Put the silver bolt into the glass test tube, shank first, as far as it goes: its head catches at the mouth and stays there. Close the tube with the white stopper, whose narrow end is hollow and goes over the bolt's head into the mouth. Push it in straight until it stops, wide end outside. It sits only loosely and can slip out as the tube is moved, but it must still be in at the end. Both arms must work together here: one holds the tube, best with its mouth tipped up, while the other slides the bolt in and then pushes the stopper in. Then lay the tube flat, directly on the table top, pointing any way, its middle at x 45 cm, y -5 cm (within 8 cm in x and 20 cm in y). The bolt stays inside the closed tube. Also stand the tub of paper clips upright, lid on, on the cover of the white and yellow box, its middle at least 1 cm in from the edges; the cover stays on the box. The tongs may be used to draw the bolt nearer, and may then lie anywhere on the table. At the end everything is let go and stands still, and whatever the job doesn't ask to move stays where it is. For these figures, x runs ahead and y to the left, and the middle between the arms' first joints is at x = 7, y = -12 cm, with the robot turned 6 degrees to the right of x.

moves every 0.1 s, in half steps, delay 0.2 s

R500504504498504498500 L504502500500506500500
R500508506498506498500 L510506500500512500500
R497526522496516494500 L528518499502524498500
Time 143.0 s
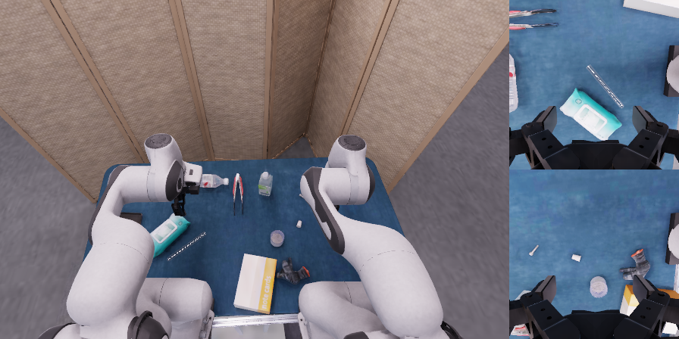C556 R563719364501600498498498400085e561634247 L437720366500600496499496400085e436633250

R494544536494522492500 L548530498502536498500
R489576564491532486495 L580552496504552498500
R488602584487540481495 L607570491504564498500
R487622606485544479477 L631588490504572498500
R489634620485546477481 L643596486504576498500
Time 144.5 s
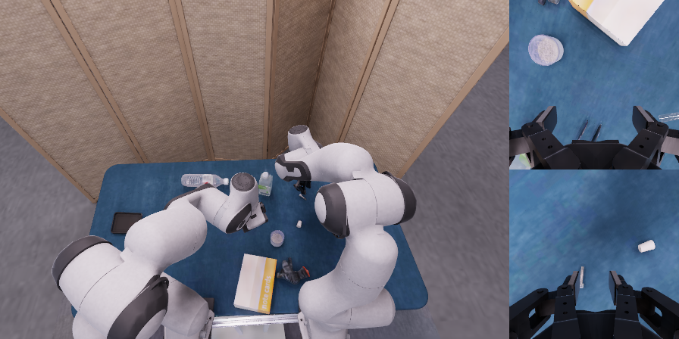C556 R556769408521596480438497422034e561638324 L495753361501600507409504459085e438626278

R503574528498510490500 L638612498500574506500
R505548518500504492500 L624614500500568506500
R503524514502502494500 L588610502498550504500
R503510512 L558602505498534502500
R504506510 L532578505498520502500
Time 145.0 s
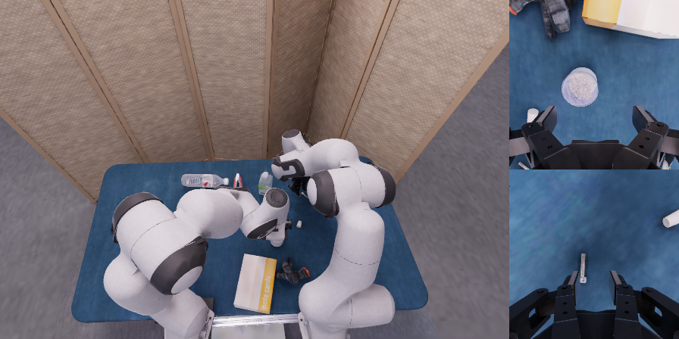C556 R555785414523594475431498427034e560650340 L519769359501600509400501503085e453628299

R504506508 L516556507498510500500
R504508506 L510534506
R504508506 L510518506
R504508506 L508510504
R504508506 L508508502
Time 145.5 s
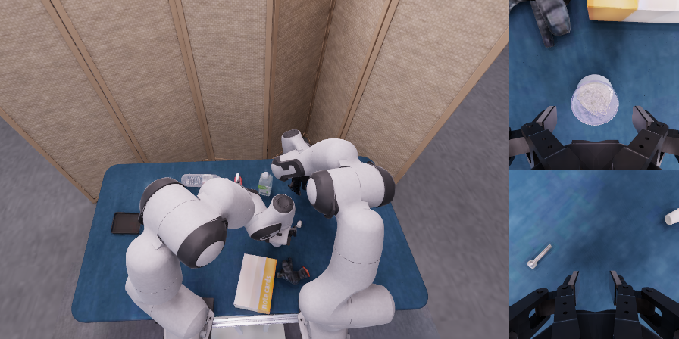C556 R555785415523594476431498427034e560650340 L523780359501600508401500514085e461633311

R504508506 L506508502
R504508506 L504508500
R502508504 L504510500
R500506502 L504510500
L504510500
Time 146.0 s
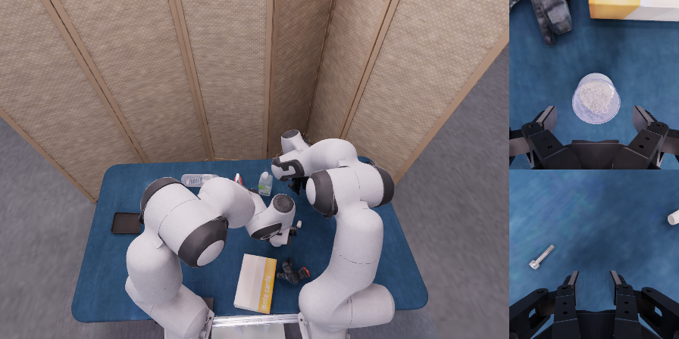C556 R555786416525594476431500427034e560650340 L524780360502600508401501514085e461633312

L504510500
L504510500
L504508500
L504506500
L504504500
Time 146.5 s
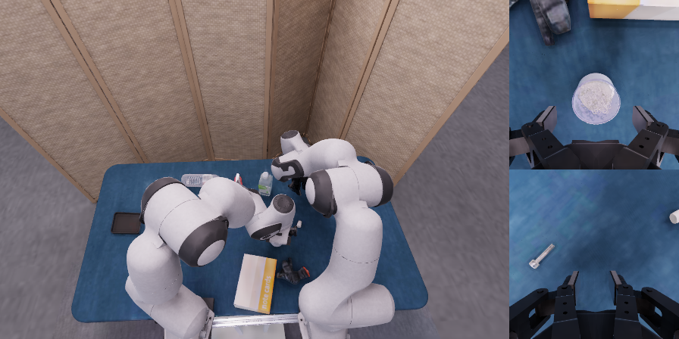C556 R555786416525594476431500427034e560651341 L524781360502600508401500515085e461634312

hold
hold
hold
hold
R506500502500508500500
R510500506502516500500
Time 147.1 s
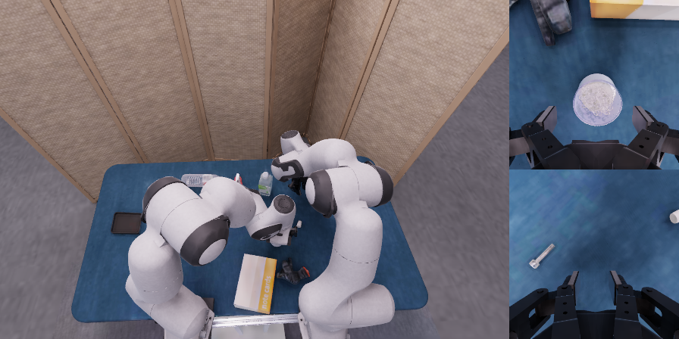C556 R555786416525594476431500427034e560651341 L524782360502600508401500515085e462634312

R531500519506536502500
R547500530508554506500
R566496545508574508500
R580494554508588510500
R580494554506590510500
